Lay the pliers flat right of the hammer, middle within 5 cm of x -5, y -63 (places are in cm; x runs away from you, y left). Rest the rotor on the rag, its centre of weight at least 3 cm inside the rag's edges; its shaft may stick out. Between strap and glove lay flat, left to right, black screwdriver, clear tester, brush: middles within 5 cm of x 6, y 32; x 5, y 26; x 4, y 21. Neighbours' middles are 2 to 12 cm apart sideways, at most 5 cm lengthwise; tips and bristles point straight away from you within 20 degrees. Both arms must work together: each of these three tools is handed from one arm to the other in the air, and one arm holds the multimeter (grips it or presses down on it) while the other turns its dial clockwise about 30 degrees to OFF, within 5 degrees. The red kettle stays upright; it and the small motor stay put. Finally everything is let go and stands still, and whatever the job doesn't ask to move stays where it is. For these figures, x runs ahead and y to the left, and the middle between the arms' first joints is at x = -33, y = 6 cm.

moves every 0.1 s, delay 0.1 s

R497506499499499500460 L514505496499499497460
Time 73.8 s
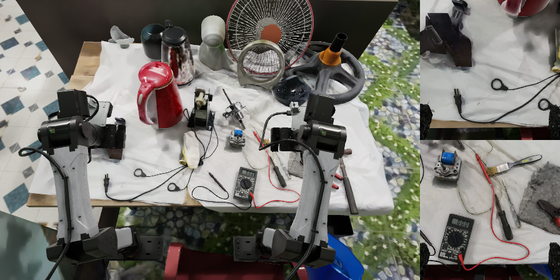C561 R561670343502589546600499498094 L422667347501590544600501495094

R495511498497498500460 L527511492498498494460
R492516497496497499460 L539515488498497492460
R493509498498498499469 L528506489500496494460
R494509497499498499478 L526502489502494493460
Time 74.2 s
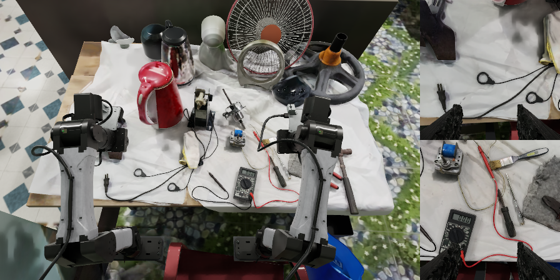C561 R559674342500591542600500501038 L431673345507592539600496494035

R495509497499498498494 L528504489502493492475
R493513495498498498500 L538511486500494491492
R494506496 L527505490501494493500
R495505496500499498500 L525504492501493493500
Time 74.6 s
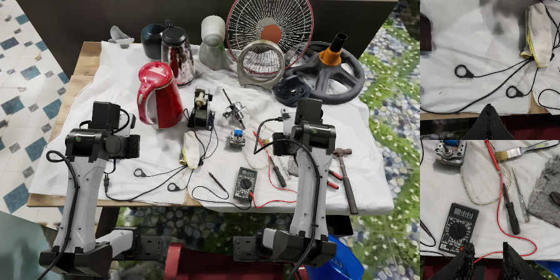C561 R557679342499593538600499504025 L441676341512592538599489495000

R495506495500499498500 L528506492501492492500
R493511494499498498500 L537511488500493491500
R495507495 L526506491500494492500
R495506496500499499500 L524504492501492492500
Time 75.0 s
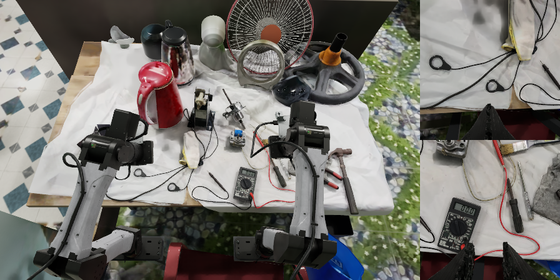C561 R555683341499594534600499507025 L453681337518592535598481498000

R495507496500499499500 L528506492501492491500
R493511494498499498500 L537510488500493490500
R495507495 L526505492501493492500
R495506495500499498500 L525504495501492492500
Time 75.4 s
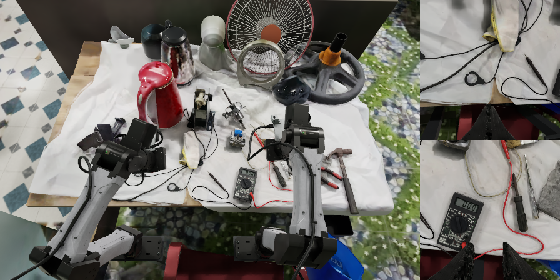C561 R553687340498595532600499510025 L461685333523592533597475501000

R495508495499499499500 L528505494501491491500
R493512494498499499500 L537509490500493490500
R495507495 L525505494501493491500
R495508495499499498500 L525504496501492491500
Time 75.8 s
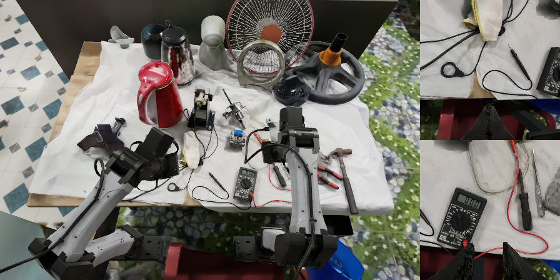C561 R552691339498596529599498512025 L471689330528591531595469505000

R495509495499499498500 L529505495501492490500
R493513494498499498500 L538508491501493489500
R496508495 L527504494501493491500
R496507495499500499500 L527504497501492491500
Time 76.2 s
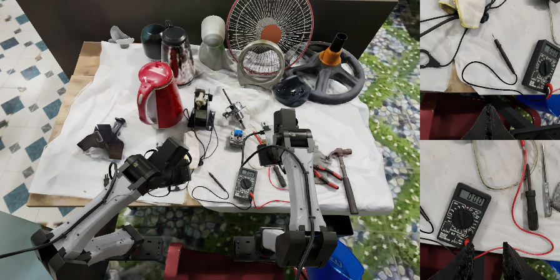C561 R549695339498597525599498515025 L480693326534589529592462509000

R495508495499499499500 L530505497501492490500
R493513494497498498500 L538511492499493489500
R495509494 L528508496499494492500
R496509495498500498500 L529508499499492491500
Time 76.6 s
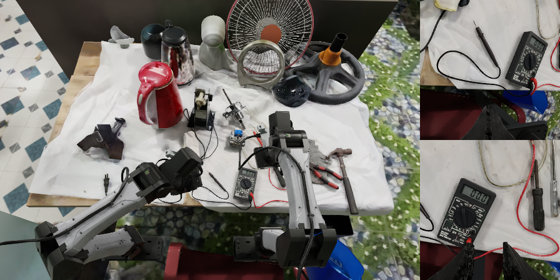C561 R548698338498597523598498518025 L490696322540587529588455512000

R496512495497500498500 L533509499500492491500
R494516494496499498500 L540514494499493490500
R496511495497499499500 L530510497500494492500
R496512496497499499500 L530510501500493491500
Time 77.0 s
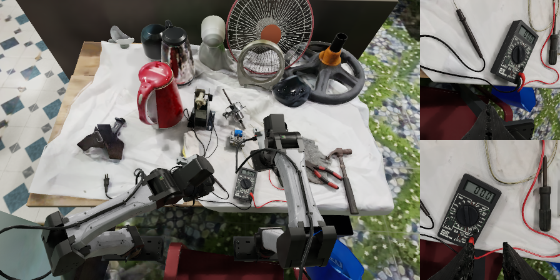C561 R546702337498598520598498520025 L499701319545585528585450517000

R495514496496499498500 L533511503500493489500
R493518494494498498500 L540517500499494489500
R495514495495499498500 L530513501499495491500
R496514495496500498500 L530513505500494490500
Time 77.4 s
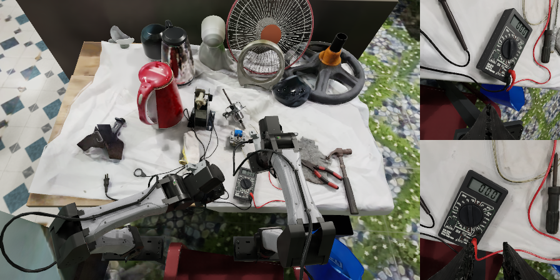C561 R543706336498599517597498523025 L510708317550582527580444522000

R496515495496500498500 L531515509500494488500
R494518493494499498500 L536523509499495488500
R494520493494499498500 L535528511499495488500
R494520494494499498500 L535527513499496486500
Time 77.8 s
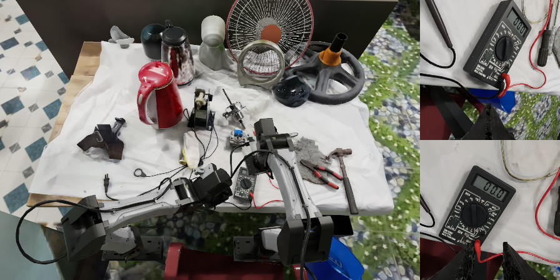C561 R542710335498599514597498525025 L516715319554580528575440527000

R494519494494499498500 L533524513499496486500
R496513495495499498500 L527514510500498488500
R497512495496499498500 L521510507500499490500
R498510494496500498500 L515509504501500491500
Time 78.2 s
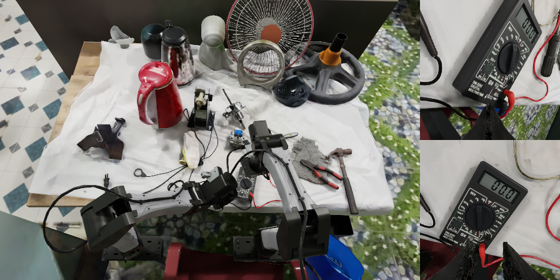C561 R540715335498599510596499527025 L523726321558576529570435530000

R498511493496500498500 L510514502500500494500
R498510493496500498500 L507516500499500496500
R499509493496500498500 L507512501500500496500
R499508494496500498500 L507508501500500496500
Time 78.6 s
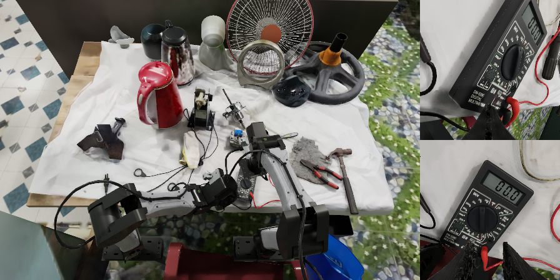C561 R539717334498600509596499529025 L525731322560574530568433530000

R500508494496500498500 L506508500500500496500
R500508493496500498500 L505508500499500497500
R500507493496500498500 L504509500
R500507493496500498500 L504510500
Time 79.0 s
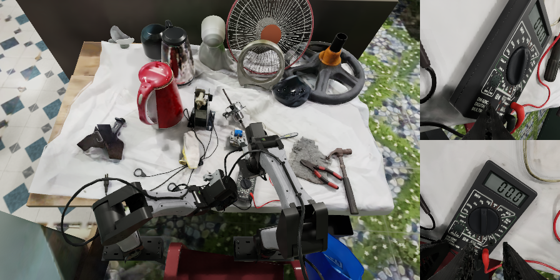C561 R538718334499600508596499529025 L526733322561573530566431530000

R500506493496500498500 L503507499
R501505493496501498500 L503505499
R501504493496501498500 L503502499
R501504493497501498500 L502502499
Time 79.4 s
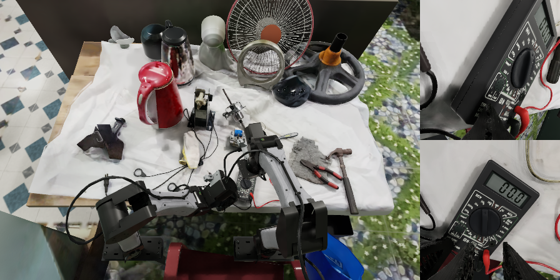C561 R538719334499600507595499530025 L526735322562572531566431530000

R501503493497501498500 L502503498
R501503494497501498500 L501503498
R501502496 L501503498
R502501496 L501502499
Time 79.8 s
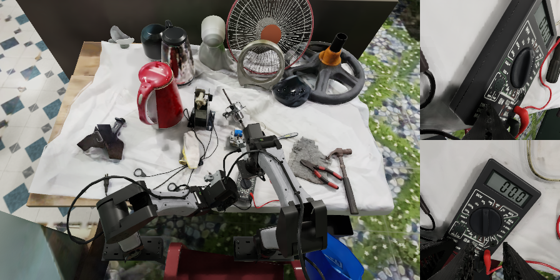C561 R538719334500600507596498529025 L527735322563572530565431530000

R501500496 L500502499
R501500496 L499502499
R501500496 L499502499
R501500497 L498502499
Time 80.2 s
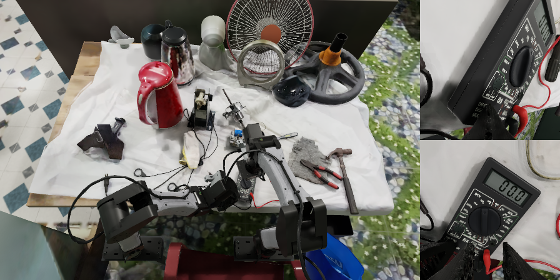C561 R538720334500600506596498529025 L527735322563571530565430531000

R500500498 L498502499
L498502499
L499502499
L498502499
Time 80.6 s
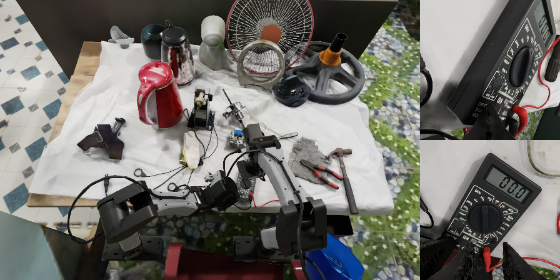C561 R538720333501600505596498529025 L527735322563571530565430531000

L498502499
R499512498496500499500 L498503499
R498522496492500498500 L498504499
R498528495490500497500 L498505499
R498525497492501497500 L498505499
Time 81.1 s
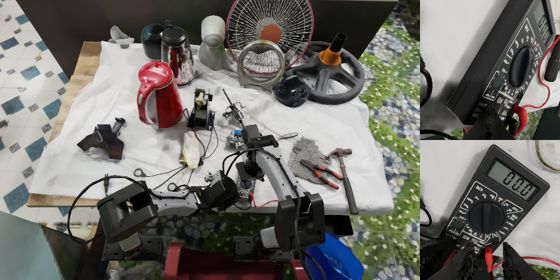C561 R538724331502600498596499529025 L527735322564571530564430530000

R498515502497501499500 L498505499
R499512505 L498507499
R499511506 L498508499
R499512506502501500500 L497509499
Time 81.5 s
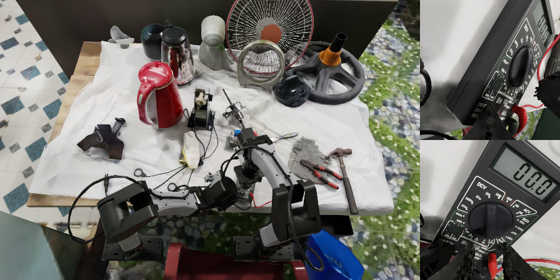C561 R538729329504599491596499529025 L527735322564571530564429530000

R499512507 L496509498
R498509507 L495509498
R499508506 L495511498
R498508507 L495512498499500503500
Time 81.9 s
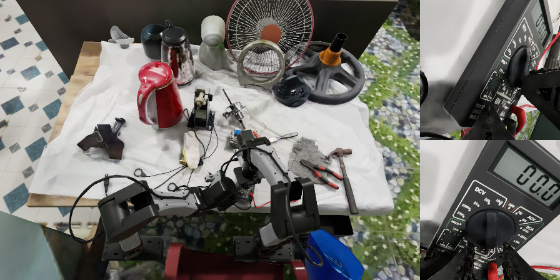C561 R538732329504599490596499529025 L528735322565570530563428530000

R499510506 L494513497499500503500
R499509506 L494513497498500504500
R499506506 L493513497498500504500
R499503507 L493513497498500505500
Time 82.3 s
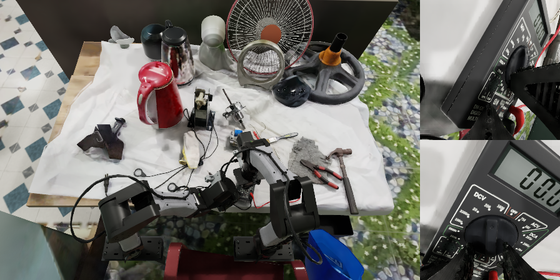C561 R538734329504599490596499529025 L528735322566568531562427529000

R499502507 L493513497498500505500
R499502506 L493513497498500505500
R499502505 L492513497498500505500
R499501505 L492513497498500505500
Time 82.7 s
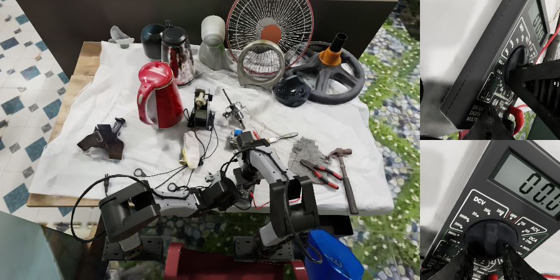C561 R537734330504600491596499529025 L528735323567568531561427529000

R500501503 L492513496498500505500
L492513496498500505500
L492512497498500505500
L492512497498500505500
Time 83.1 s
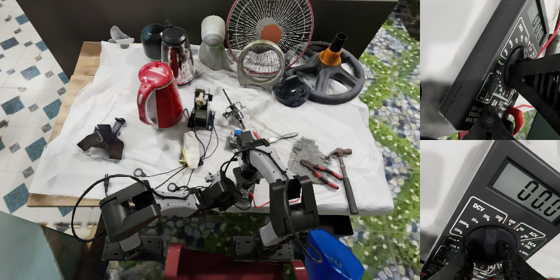C561 R537735331504600492596499529025 L528735323567568531561426529000

L492512497498500505500
L492512497498500505500
L492512497498500505500
L492512496498500505500
L493511497498500505500
L492512497498500505500
L492512497498500505500
L492512497498500505500
R500500500499500500476 L492512497498500505500
R500500500499500500476 L492511497498500505500
R500500500499500500491 L492512497498500505500
R499501499499500501494 L492512496498500505500
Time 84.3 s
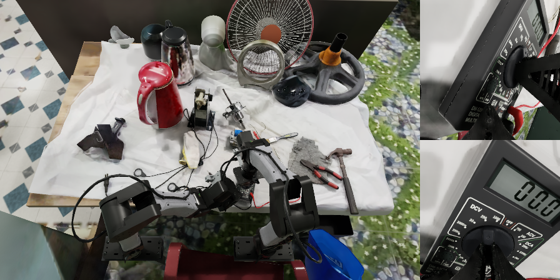C561 R538735331505600493596498529007 L529735323567567531561426529000

R499501499499500501494 L492511496498500505500
R498501499499500501494 L492511496498500505500
R498500499 L492511497498500505500
R498500499 L492511497498500505500
R499500499499506501494 L492511496498500505500
R499500499499512501494 L492511496498500505500
R498500499499518501494 L492511497498500505500
R498500499499521501494 L492511497498500505500
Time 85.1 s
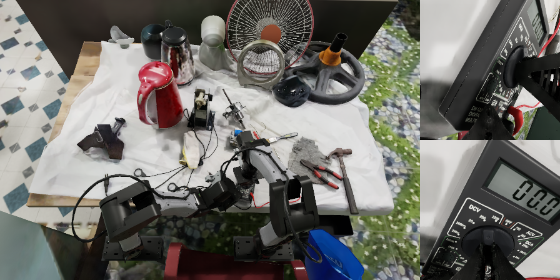C561 R538735331504600493597498524007 L529735323567567531561426529000

R498500499499523501494 L492511497498500505500
R498500499499524501494 L492511496498500505500
R498501499499524500494 L492511497498500505500
R498501499499524500494 L492511497498500505500
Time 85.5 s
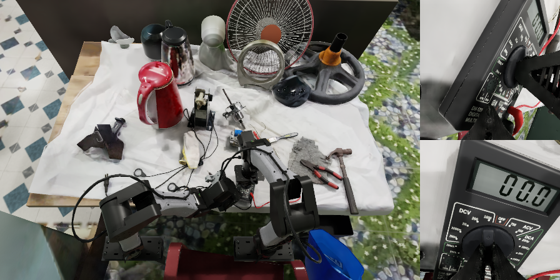C561 R537735331503600492600498504007 L529735323567567531561426529000

R498500499499524501494 L492511496498500505500
R498500499499524501494 L492511497498500505500
R498501499499518501494 L492511497498500505500
R498501498500512501494 L492511496498500505500
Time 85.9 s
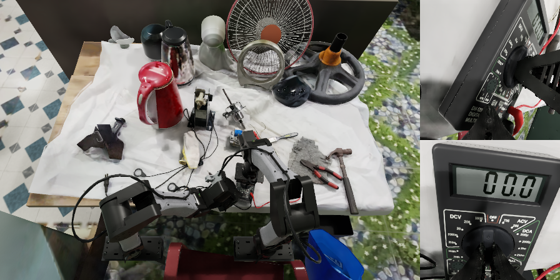C561 R537735331501600491599497483007 L529735323567567531561426529000

R498500499500507501494 L492511496498500505500
R499501499500504501494 L492511496498500505500
R499501498500503501494 L492511497498500505500
R499501498 L492511496498500505500
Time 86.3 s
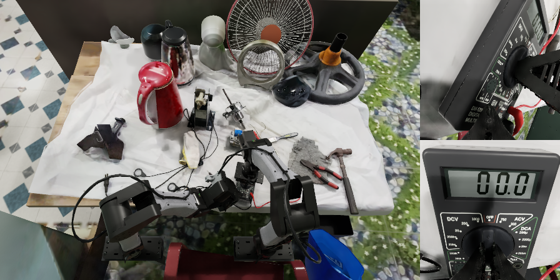C561 R537735331501600491597497477007 L529735323567567531561426529000

R499501498 L492511496498500505500
R499501499 L492511496498500505500
R499501498 L492511497498500505500
R499501499 L492511496498500505500
R499501498 L492511496498500505500
R498501498 L492511496498500505500
R499501498 L492511496498500505500
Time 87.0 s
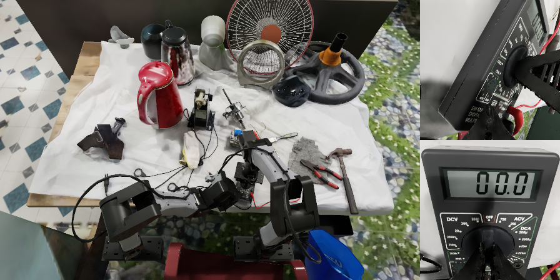C561 R537735331501600491597497476007 L529735323567567531561426529000

R499501499500501501530 L492511496498500505500
R499501499500501501530 L492511496498500505500
R498500499500501501522 L492511497498500505500
R495501499 L492511496498500505500
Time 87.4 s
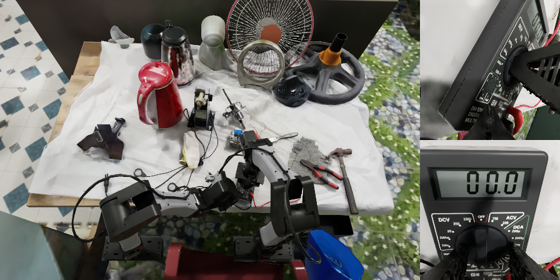C561 R538734330502600491597495475035 L529735323567567531561426529000

R495501500 L492511496498500505500
R495501500 L492511496498500505500
R498481501501499503500 L489489496498501504500
R500461501502498503500 L485467496498501504500
R508458503505494503500 L474460502500502500500
R515460505508490503500 L470453510504503493500
R522468502509488503500 L473449519508504485500
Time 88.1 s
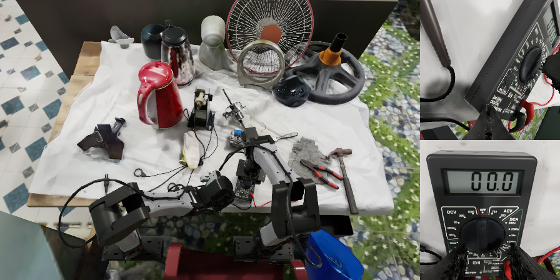C561 R539729332502600493597497476036 L521734322562574528566432533000

R524476501509486502500 L477449521511506480500
R523480502510484501500 L482446522514508476500
R523483502511483501500 L485443524517509473500
R515487500508486501500 L501442520518509476500
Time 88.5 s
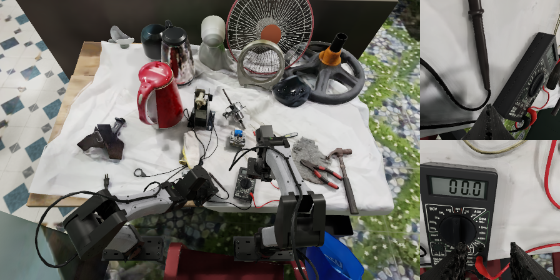C561 R547724333500600501599500484036 L505732327565571527561430537000

R515489503509486501500 L502437522521510474500
R516488506511485501500 L498434525523510473500
R521487507513484501500 L486435529524508472500
R522486508514483502500 L483433531525509472500
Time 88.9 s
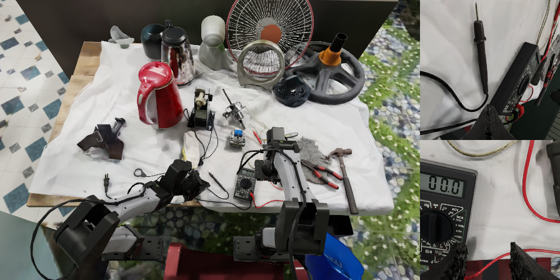C561 R554724332501600505600500494036 L497729331575561527552422535000

R520486510515482502500 L485431528527511472500
R519486510515481502500 L483431527528512473500
R518486511516481502500 L481434524529512474500
R518485512516481502500 L479439523529512476500
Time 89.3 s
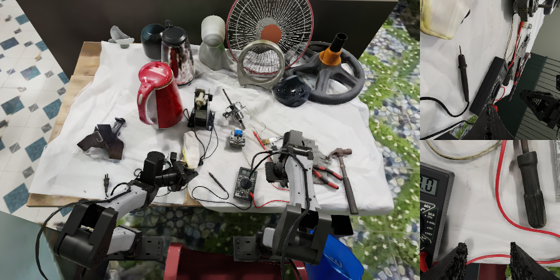C561 R562723332498599513600501505036 L487723340585543531534411531000

R517485512516481501500 L480443519528512478500
R510486511514484501500 L488446514528511484500
R507486511513485501500 L490447511528511486500
R506486510512487501500 L490450511526509488500
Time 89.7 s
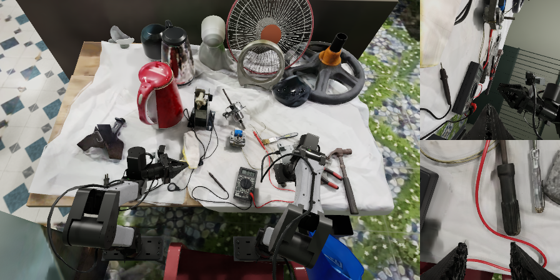C561 R569722334495598520599502517036 L479718346592525531517405525000

R507486509512489501500 L488454512524508490500
R506486510511490501500 L489456513523506492500
R504486510511491500500 L492456511523506493500
R503487510510491500500 L493458512523505495500
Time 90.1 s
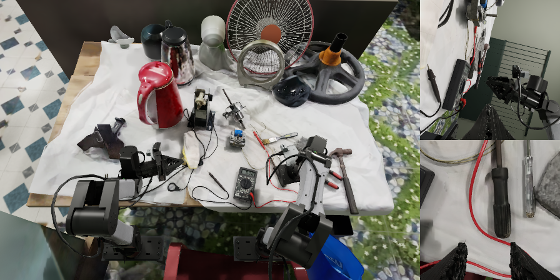C561 R572721334493597524597502524036 L475715348595514529508403521000

R503487510510492500500 L493459512523505496500
R503487510509493501500 L493459512522504497500
R504487510509494501500 L493460512522504497500
R504487510509494501500 L493461513522503497500
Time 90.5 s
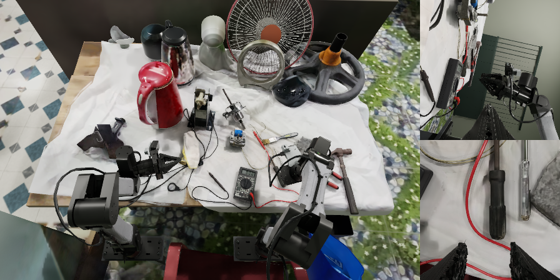C561 R573721334491596527596501528036 L472713349596508528503402519000

R502487510508495500500 L495463512521503498500
R501488511508496500500 L497464510521503500500
R500488511507496500500 L499464509522503501500
R500488510507496500500 L499466509521502502500
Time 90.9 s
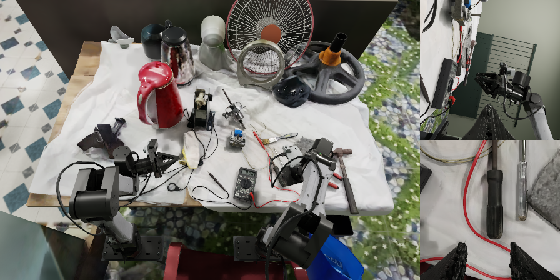C561 R574721334491596528596501530036 L471712350596504527500402518000

R500488510507497501500 L499467508520501502500
R500488509506498500500 L499468509519501502500
R501489508505499500500 L499471507518501502500
R502491506504499499500 L499477503515501501500
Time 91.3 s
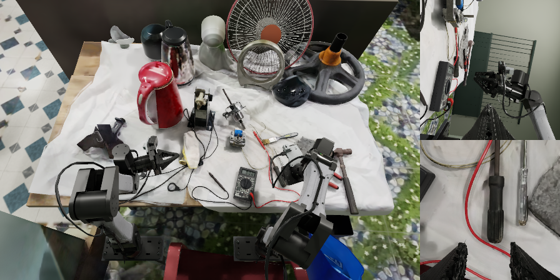C561 R573720336489595530595501532036 L471708352596503526500401511000

R501494504 L500485501510500501500
R501496501 L500493500506500500500
R501497500 L500496500
R501497500
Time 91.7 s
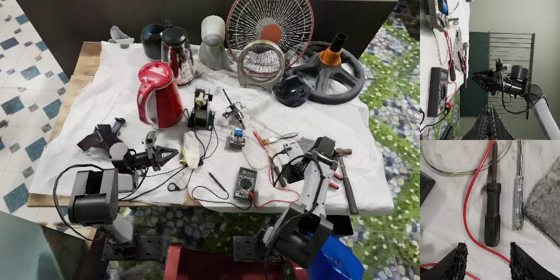C561 R574719337489594533594500533036 L471703352597500526500400500000

R500498499 L500502500
L500503501
L500504501
L500504500
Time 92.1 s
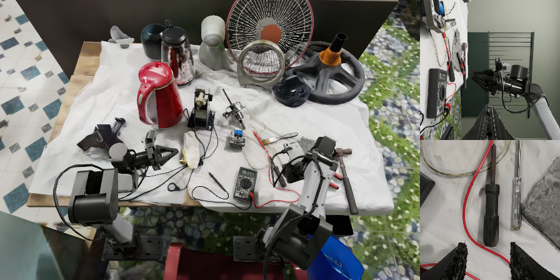C561 R574718337489594534594499533036 L471703352597500526500400498000

L500504500
L500504500
L500504500
L500504500
L500503500
L500502500
hold
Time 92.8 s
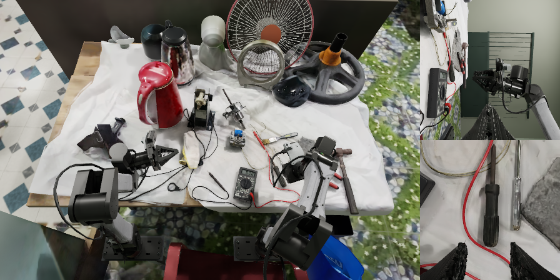C561 R574718337489594534594499533036 L471703352597500526500400499000

hold
R499515505494501498500
R497528511490501497500
R498538515486501495500
R499542515487502495500
R503536513491503494500
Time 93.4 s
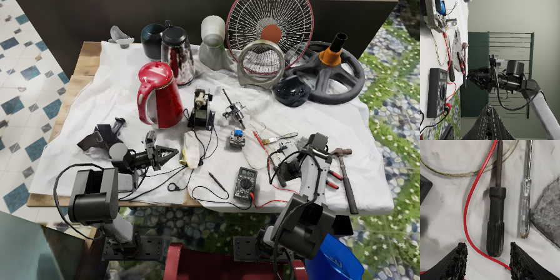C561 R572726340489597523594502534036 L471703352597500526500400499000

R505530511494503494500
R504527508494502495500
R502527504494502496500
R501524502494502496500
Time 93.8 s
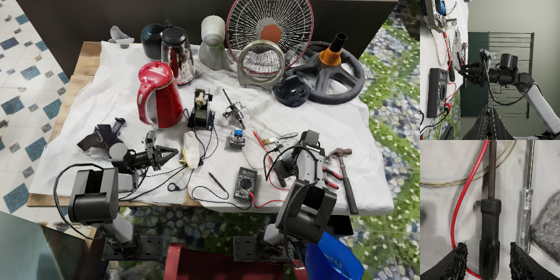C561 R573731343492598521594501533036 L471703352597500526500400499000

R500521501495501496500
R499521498495501497500
R499522496495501498500
R498523495495501498500
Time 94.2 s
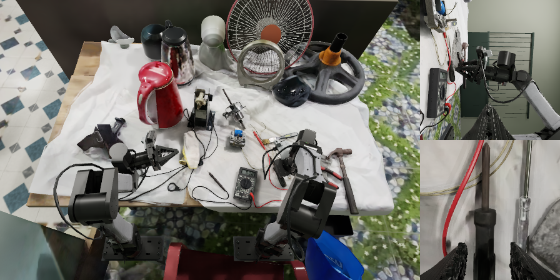C561 R573734346494598521595499532036 L471703352597500526500400499000

R497525493494501499500
R497523493494500499500
R497520492494500499500
R497517492494500498500
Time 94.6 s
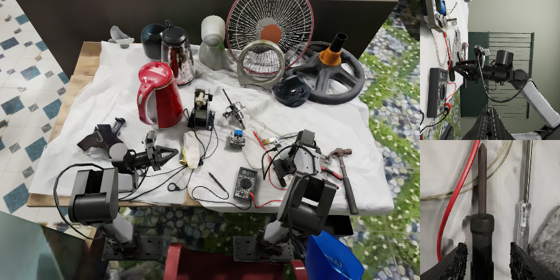C561 R573736346495598521595498532036 L471703352597500526500400499000

R497517491494500499500
R497517491494500499500
R497517490494500499500
R497514491495500499500
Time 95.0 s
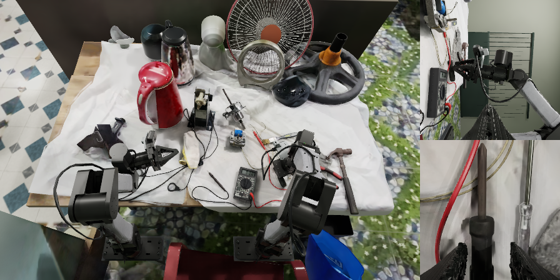C561 R573738346495598519595499532036 L471703352597500526500400499000

R499507495497500499500
R501502499
hold
hold
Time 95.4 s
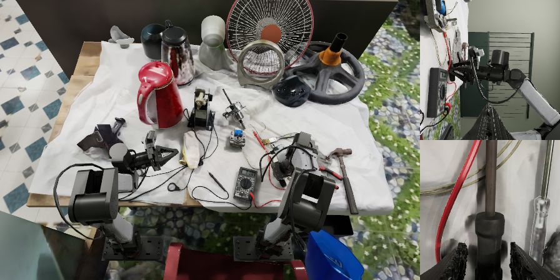C561 R572740344495599516595499532036 L471703352597500526500400499000

hold
hold
R499500500500500500465 L500501500499500500540
R500500500500500500465 L500501500499500500540
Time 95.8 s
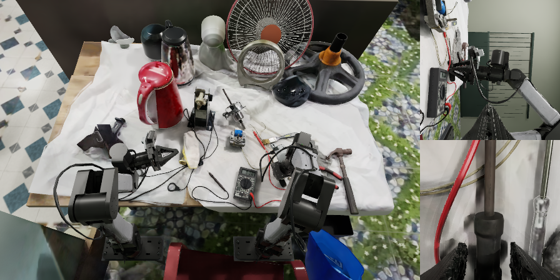C561 R572740344495599516595499532029 L471703352597500526500400499008

R499500500500500500480 L500500500500500500538
R499500500500500500480 L500500500500500501515
R499500500500500500480 L500499500500500501508
hold
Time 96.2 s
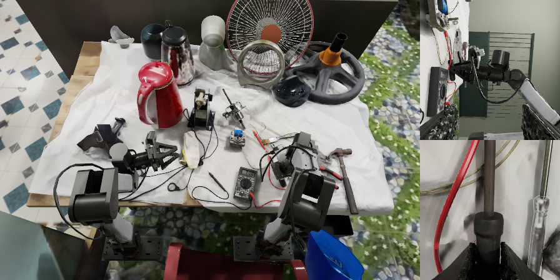C561 R573740344496599516595499532021 L471704352597500526500400502053

L500496500503500500500
L500494501504500500500
L500493501504500500500
L500494501503500500500
